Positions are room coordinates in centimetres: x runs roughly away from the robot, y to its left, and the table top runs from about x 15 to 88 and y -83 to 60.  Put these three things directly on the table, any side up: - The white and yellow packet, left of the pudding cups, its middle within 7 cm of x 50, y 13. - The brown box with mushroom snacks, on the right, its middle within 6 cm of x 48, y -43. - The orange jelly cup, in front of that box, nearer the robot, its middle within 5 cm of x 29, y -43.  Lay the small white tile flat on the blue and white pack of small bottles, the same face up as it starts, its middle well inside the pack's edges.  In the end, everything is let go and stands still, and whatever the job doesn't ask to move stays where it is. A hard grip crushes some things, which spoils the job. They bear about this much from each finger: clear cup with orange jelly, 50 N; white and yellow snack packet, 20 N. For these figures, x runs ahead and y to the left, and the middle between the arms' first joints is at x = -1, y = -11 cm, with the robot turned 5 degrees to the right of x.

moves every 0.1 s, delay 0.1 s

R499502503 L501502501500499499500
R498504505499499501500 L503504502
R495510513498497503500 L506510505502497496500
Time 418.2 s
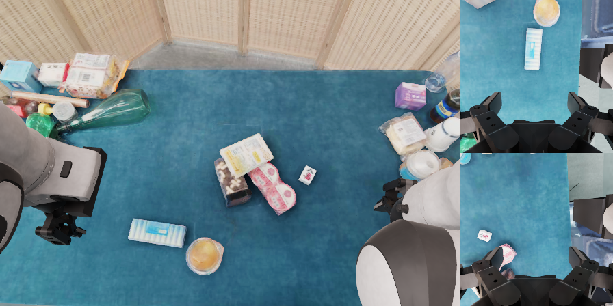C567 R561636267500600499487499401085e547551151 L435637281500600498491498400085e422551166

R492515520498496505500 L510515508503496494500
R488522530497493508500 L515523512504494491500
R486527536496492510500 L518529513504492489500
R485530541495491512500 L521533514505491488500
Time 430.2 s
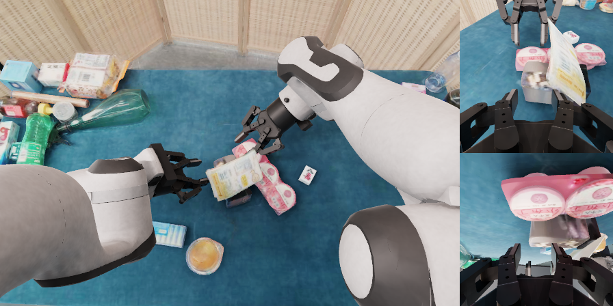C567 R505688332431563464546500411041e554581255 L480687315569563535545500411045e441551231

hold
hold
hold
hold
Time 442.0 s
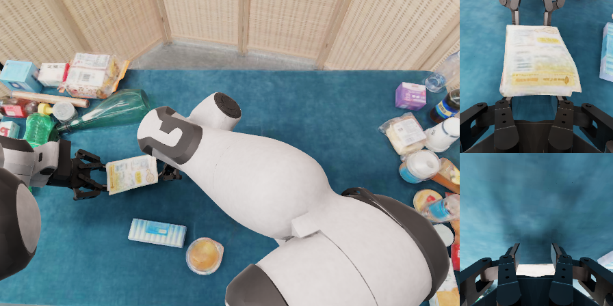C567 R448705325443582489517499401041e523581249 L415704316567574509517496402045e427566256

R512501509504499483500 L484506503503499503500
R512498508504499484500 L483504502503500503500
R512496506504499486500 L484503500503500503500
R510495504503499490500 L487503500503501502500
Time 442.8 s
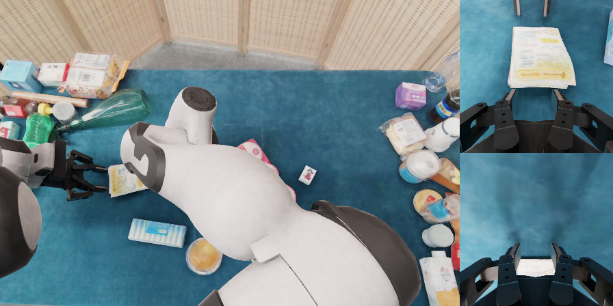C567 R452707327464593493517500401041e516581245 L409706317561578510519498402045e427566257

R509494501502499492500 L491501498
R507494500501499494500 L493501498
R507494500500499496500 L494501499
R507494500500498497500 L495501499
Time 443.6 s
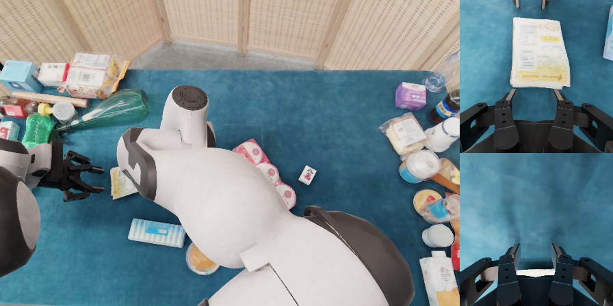C567 R454706328470595496517501401041e514580244 L407706316560579510519498402045e427566256

R503496497
R502498497
R502499497 L503501501
R501501498 L503500501
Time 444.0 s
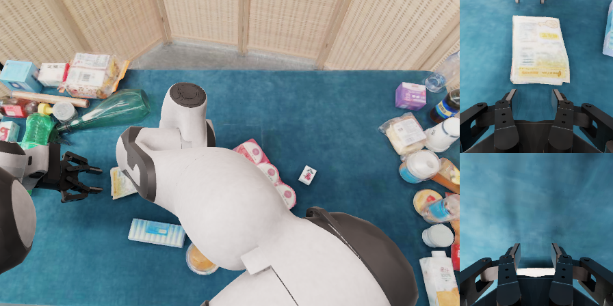C567 R454705328471596495518500402041e514580243 L406706316561579511518500402045e426566257

R501501498
hold
hold
hold
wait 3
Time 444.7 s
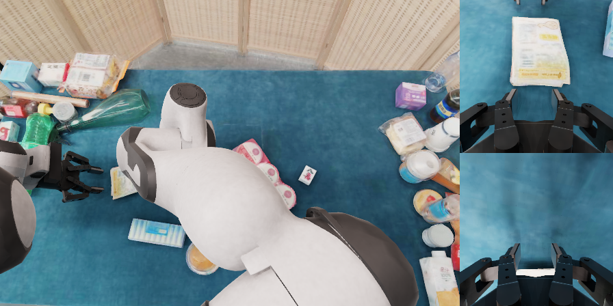C567 R454705327472596494518500402041e514579243 L407706316561579511518500402045e426566257

R501496501 L499498500
R501493501500500499500 L498496500
R503484501501500497500 L495490499500500501500
R504476500501500495500 L492484499
R506466499501501493500 L488474497499500503540
R507459499501501491500 L486466495498500504540
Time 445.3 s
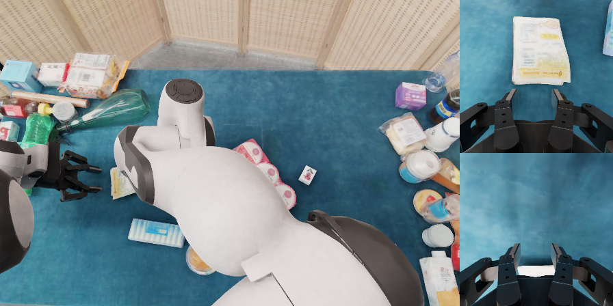C567 R455701328475597496518500402041e514577241 L405705316560579511517500401047e426566256

R510460497500504491540 L485458494497499508536
R513464496500507492540 L485453492497498511528
R518476494499513493540 L487451491496498514519
R522487492498517494532 L491450488496497516510
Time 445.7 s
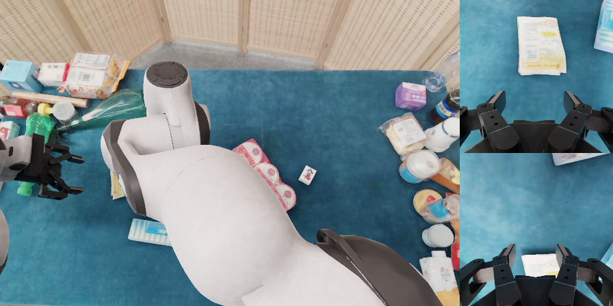C567 R458689328483599497513499401057e514572236 L398695316554584509515500401080e425560249

R525496490497521495523 L492450486496497516500
R526501489497523496515 L493451485497497516500
R526503489497525496506 L494455485497497514500
R525503489498525497500 L495459486498497513500
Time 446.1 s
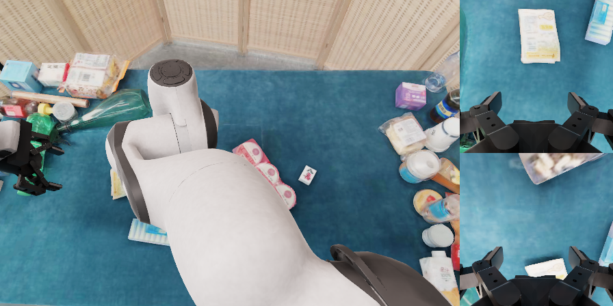C567 R466687326488599497491496400085e515568232 L392681315537593505515499401085e424551235

R524502490499526497500 L499469487499497509500
R524501491499526497500 L502477489499497507500
R523501492500526497500 L505488490500497503500
R523501493501526498500 L507496492499497502500
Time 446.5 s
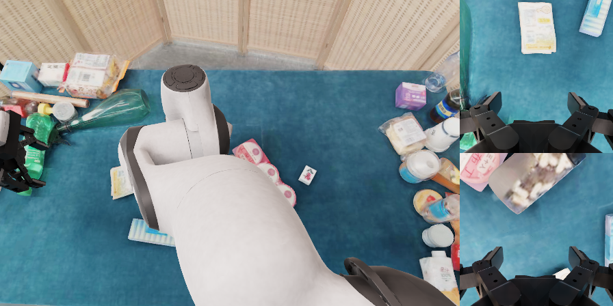C567 R474688323492600496465493407085e516565230 L389671313526596504515500401085e420547223

R523501493502526498500 L507501493499497501500
R523501493502526498500 L507503494499497501500
R523501493502526498500 L506503494
R522501494502526498500 L506502495
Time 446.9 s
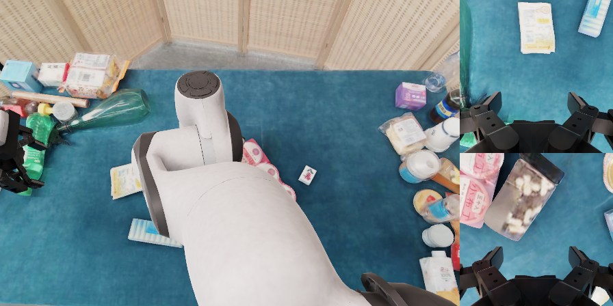C567 R482688320494600496440494420085e517563227 L389670313525597504516500401085e419546220

R522501494502526497500 L505501495
R522501495503526497500 L504500497
R514500497503518498500 L502499498
R513500498503516499500
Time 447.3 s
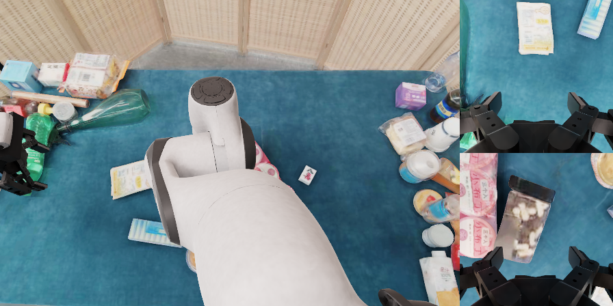C567 R490689317497600496421496439085e519561225 L390671312525597504518500402085e418546219

R511500499503515499500
R512500500503515499500
R507500501504511499500
R506500502504509499500
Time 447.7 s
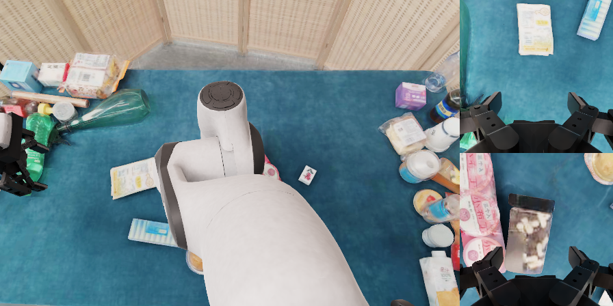C567 R494689315498600496412497452085e520559223 L390670311525597505518500402085e418546218

R504499502504508499500
R505499502503508499500
R505499503503508500500
R505499503504508500500
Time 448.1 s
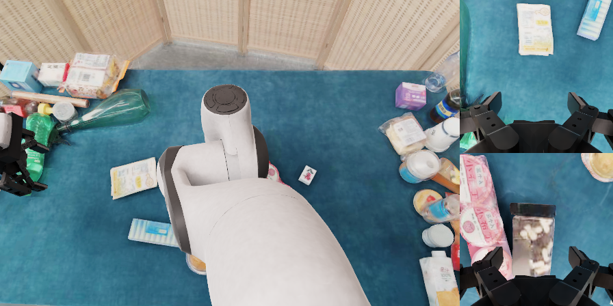C567 R497690314500600497408498461085e520559222 L390670311525597505518500402085e418546218

R505499504504508500500
R502499504504505500500
R500499505503502500500
R498499506503500500500
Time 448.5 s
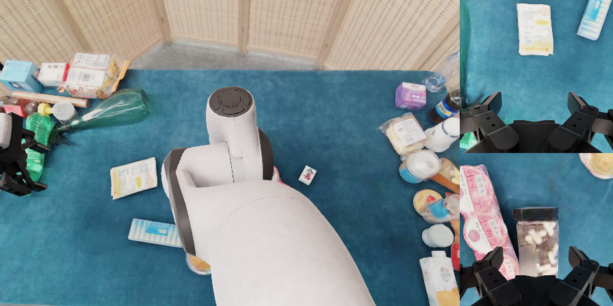C567 R499690313500600497405499468085e520558222 L390670311525597505518500402085e418546218

R497499506503500500500
R497499506503500500500
R497499506503499500500
R497499506503499500500
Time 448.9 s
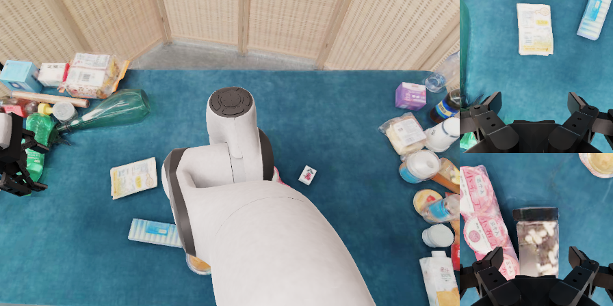C567 R499690314500600498405499469085e520558222 L390670311525597505518500402085e418546218

R498499504
R499500502
hold
hold
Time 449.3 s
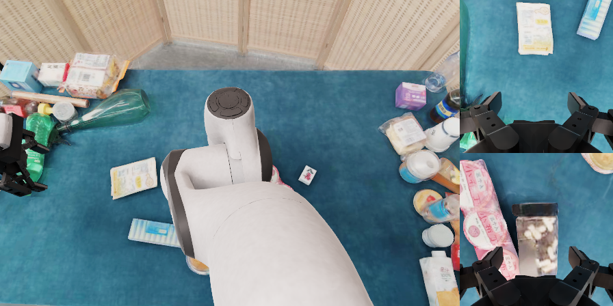C567 R498689315500600500405500468085e520558222 L390671311525597504518500402085e418546218

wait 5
R500503501
R499506501
R498513502500498500500
R497521503
R496526503
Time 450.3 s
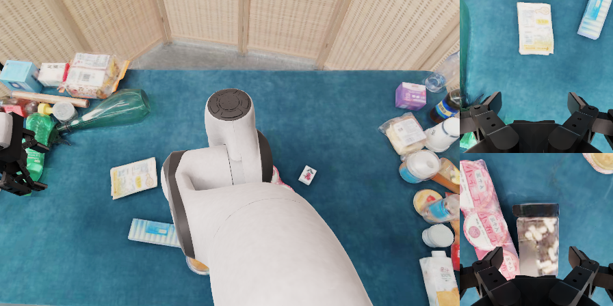C567 R499690315500600500405500468085e520558222 L390671312525597504518500402085e418546218

R495530504500497501500
R496527504
R497523504499498502500
R497516505499498502500
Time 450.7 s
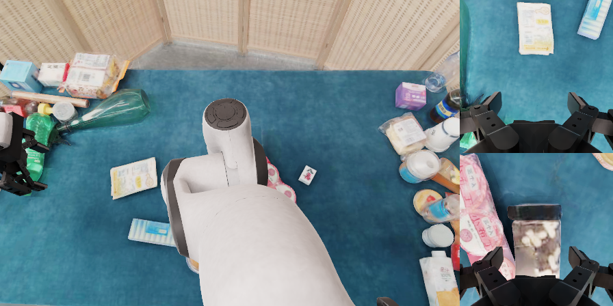C567 R498696314502600501406502467085e517561224 L390671312525597504518500402085e418546218

R497511505499498502500
R496507506499498502500
R495506506499498503500
R495506506499498503500
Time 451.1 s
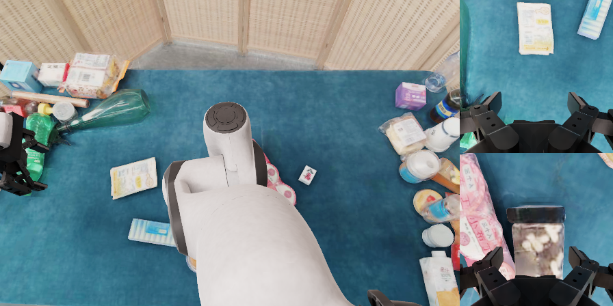C567 R499698314502600501406502467085e517562225 L390671312525597504518500402085e418546218

R495506506499498503500
R496504506499498502460
R497502505500499501460
R498499503500499500460
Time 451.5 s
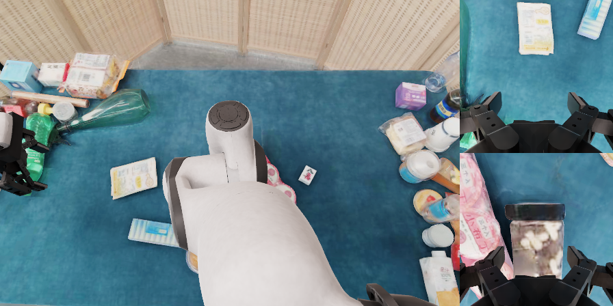C567 R498699315500600500406500466076e517562226 L390671312525597504518500402085e418546218

R498497500500500500460
R499495499499500500460
R500493499499500500460
R500489499499500500460
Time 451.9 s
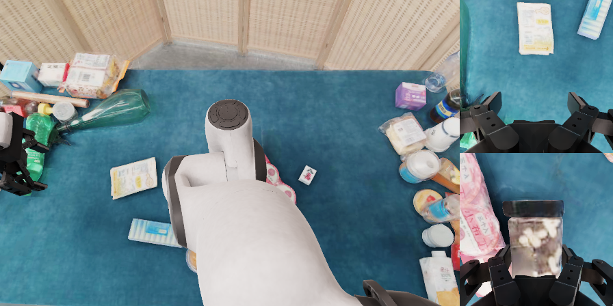C567 R497699316500600500406500466060e516563227 L390671312525597504518500402085e418546218

R500484499499500500460
R500472498
R500461497
R502453495
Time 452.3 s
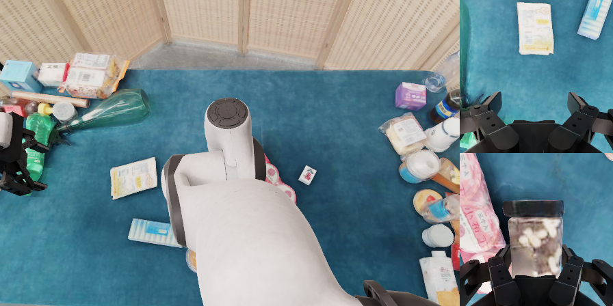C567 R497698317499600501406500465060e517562226 L390671312525597504518500402085e418546218

R503449494
R503457492
R503467490
R503478489498502498490
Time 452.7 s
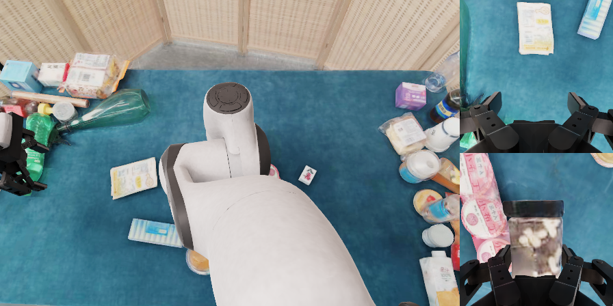C567 R497688318498600501407499464060e520559223 L390671312525597504518500402085e418546218

R504485489498502498490
R504489489498502498490
R504489489498502498490
R505489490498503498490
R505489490498503498490
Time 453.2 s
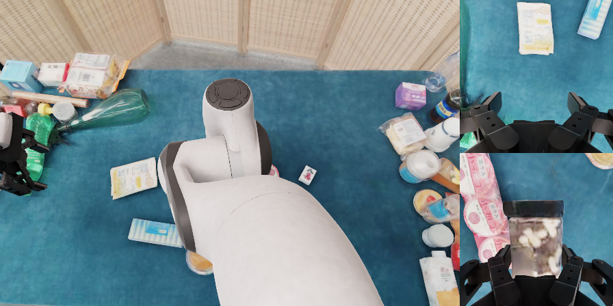C567 R496686318498600501407499464060e521558222 L390671312525597504518500402085e418546218

R504489491
R502491492
R501494494
R501498496
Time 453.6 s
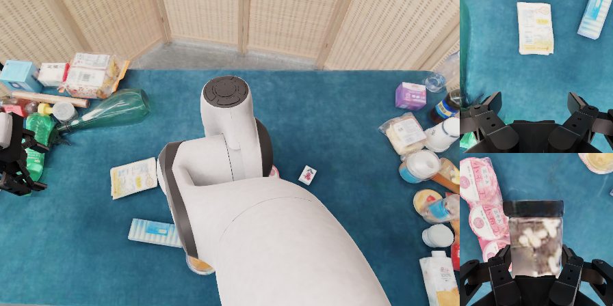C567 R497683316500600500406500466060e522557221 L390671312525597504518500402085e418546218

hold
R501502500
R500502502
R499501503
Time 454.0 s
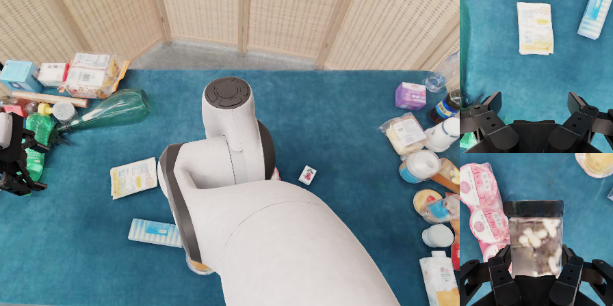C567 R498683315500600499406499466060e523556220 L390671311525597504518500402085e418546218

R499501503
R499501503
R499501503
R499501503
R499501503
R499501503
R503501503501498500490
R506501503
R516501502501495500490
R525501501501493500490
R538501500501489500490
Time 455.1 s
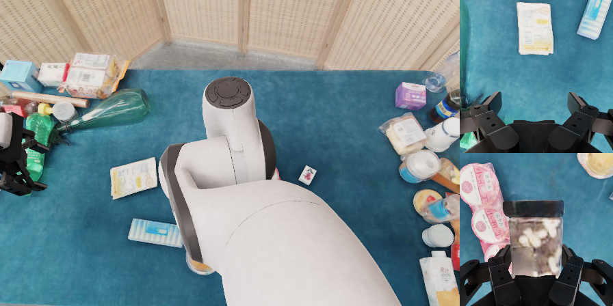C567 R499683315500600499406500465060e524556220 L390671311525597504518500402085e418546218

R546501497501487501490
R550499495501486502490
R551497492501485502490
R550496491501485502490
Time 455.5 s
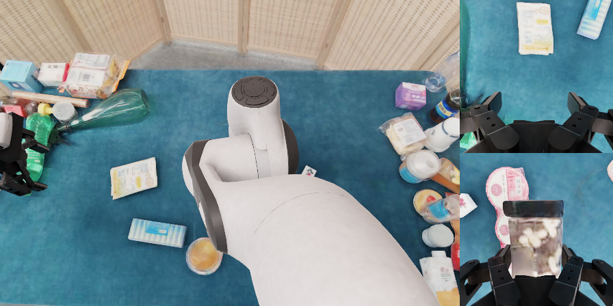C567 R512684316502600499411501455060e527555221 L390671311525597504518500402085e418546218

R549496490501485503490
R548496490501484503490
R548496490501484503490
R548497491501484502490
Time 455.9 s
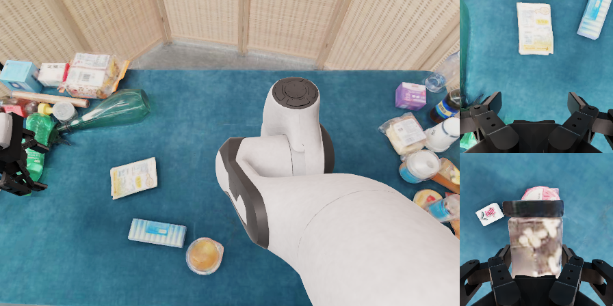C567 R527684315502600499417501444060e533553220 L390671311525597504518500402085e418546218

R547497491501484502490
R547497492501485502490
R547497492502485502490
R547497492502484502490
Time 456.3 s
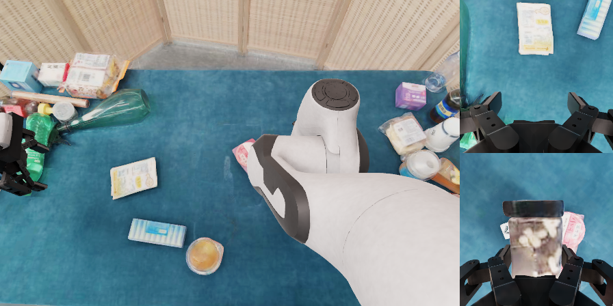C567 R541684313502600498425500433060e538552220 L390671311525597504518500402085e418546218

R548497492502484502490
R547497492502484502490
R547497492502484502490
R546500493502486502490
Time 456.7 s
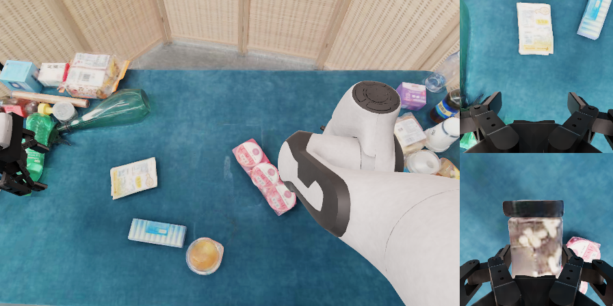C567 R556684312502600498435500424060e543551219 L390671311525597504518500402085e418546218

R546502493501487502490
R542509494501489502490
R537514495502491502490
R524514497502494502490
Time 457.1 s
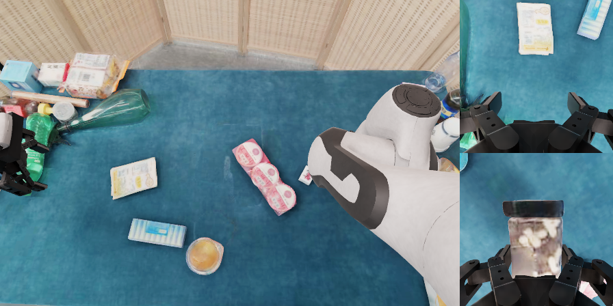C567 R570684310501600498444499417060e546551220 L390671311525597504518500402085e418546218

R516520498502496502490
R510524500501497501490
R507524501
R505524501
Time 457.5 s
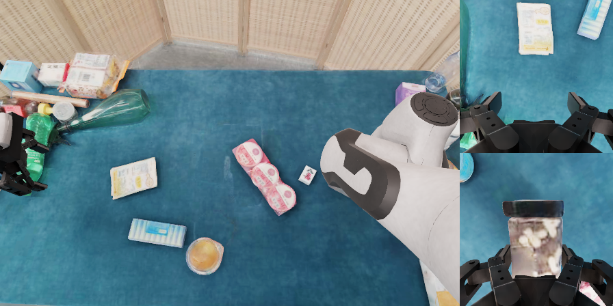C567 R576688309501600499446499416060e547552223 L390671311525597504518500402085e418546218

R503521502
R502519503
R502515503
R501514504
